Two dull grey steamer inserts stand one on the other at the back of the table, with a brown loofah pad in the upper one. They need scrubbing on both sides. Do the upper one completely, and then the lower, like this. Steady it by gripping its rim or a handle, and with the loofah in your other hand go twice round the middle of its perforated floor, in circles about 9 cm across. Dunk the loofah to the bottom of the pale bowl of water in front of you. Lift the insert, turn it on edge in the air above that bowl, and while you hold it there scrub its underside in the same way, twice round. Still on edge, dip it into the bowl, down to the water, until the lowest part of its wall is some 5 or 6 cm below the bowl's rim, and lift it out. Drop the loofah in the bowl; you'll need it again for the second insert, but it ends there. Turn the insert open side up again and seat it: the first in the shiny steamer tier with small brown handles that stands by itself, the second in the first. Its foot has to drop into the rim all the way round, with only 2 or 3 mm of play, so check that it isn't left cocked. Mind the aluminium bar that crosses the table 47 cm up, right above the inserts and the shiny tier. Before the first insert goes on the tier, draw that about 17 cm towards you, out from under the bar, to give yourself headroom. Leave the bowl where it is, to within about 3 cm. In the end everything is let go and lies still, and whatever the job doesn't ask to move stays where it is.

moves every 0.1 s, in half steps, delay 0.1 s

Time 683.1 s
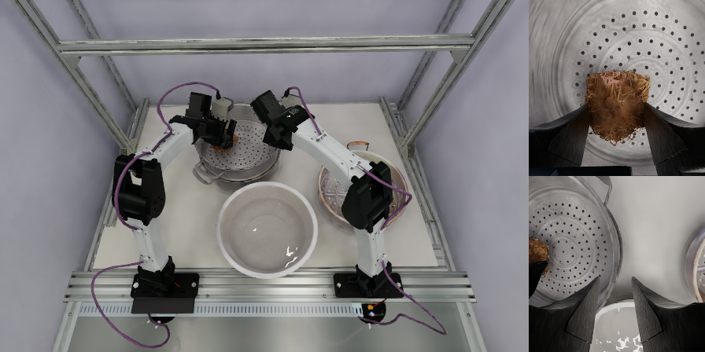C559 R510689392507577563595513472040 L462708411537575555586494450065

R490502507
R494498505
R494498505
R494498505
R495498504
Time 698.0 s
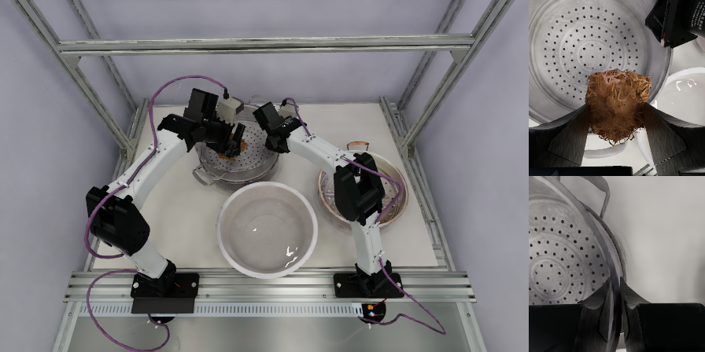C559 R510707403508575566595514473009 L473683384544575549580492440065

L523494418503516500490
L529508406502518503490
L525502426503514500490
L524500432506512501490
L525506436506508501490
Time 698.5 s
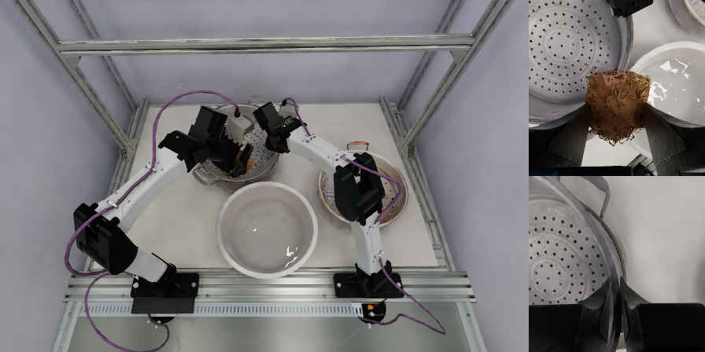C559 R510707403508575566595514473009 L479684368549575544572493431065

L533516423504510502490
L529510438504508499490
L529510446506506498490
L529516448508506497490
L535526439508508497490
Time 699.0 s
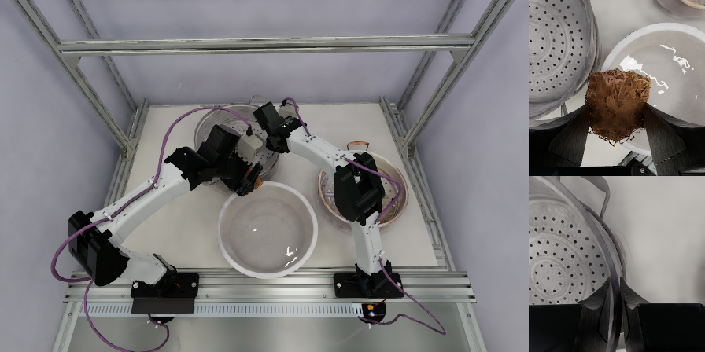C559 R510707403508575566595514473009 L485688356550577540567496426065

L532518449506506495490
L530522457506504495490
L531528462508502494490
L534542452508504494490
L529530458506504495490
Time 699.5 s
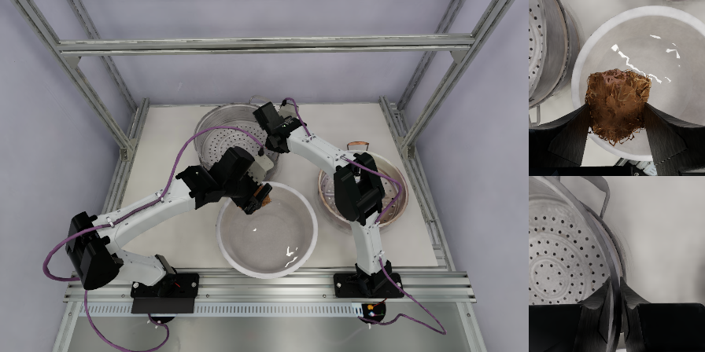C559 R510707403508575566595514473009 L491696345551578537561498421065

L529532468507502492490
L529534476508502491490
L532556469507502492490
L525544474506502495490
L525548484505500494490
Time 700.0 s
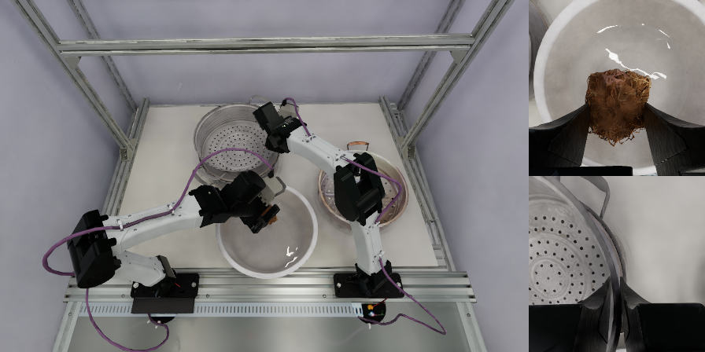C559 R510707403508575566595514473009 L496706336552578534557499418064

L524560492507498492490
L523582488505500496490
L518568487
L526558498506500491490
L530546510510498483490
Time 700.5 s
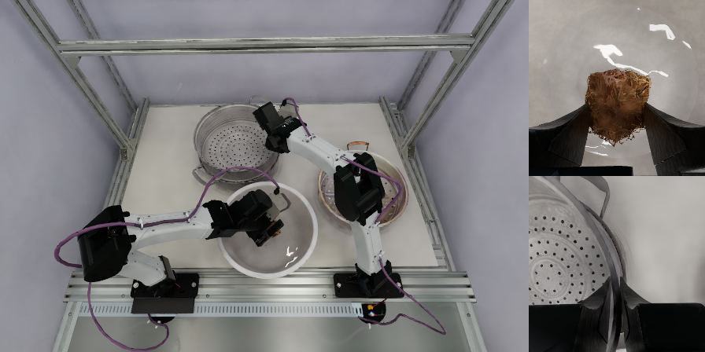C559 R510707403508575566595514473009 L499719332551579534555500416064

L528542511510498483490
L522542506508498487490
L520532507506498488490
L514526505506498491490
L507526502504498495490
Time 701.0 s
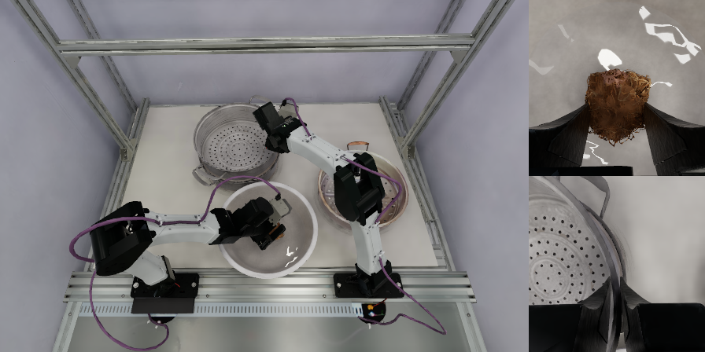C559 R510707403508575566595514473009 L502728333555576536555500416064

L500524500
L498522497502498499490
L495522496
L495522496500498500490
L492524496498500501490
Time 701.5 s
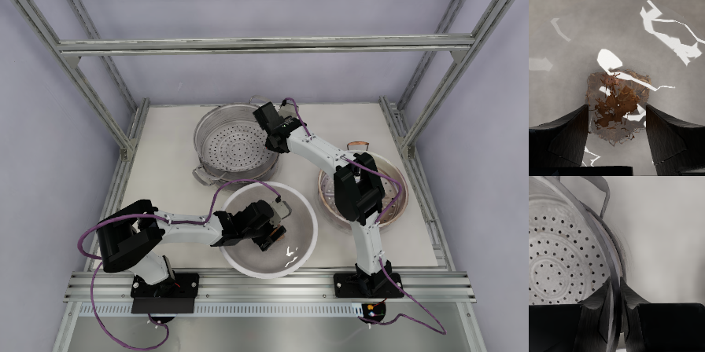C559 R510707403508575566595514473009 L502732333555575536555500417064

L492522496
L492518496
L492512496
L495508496
L495508496
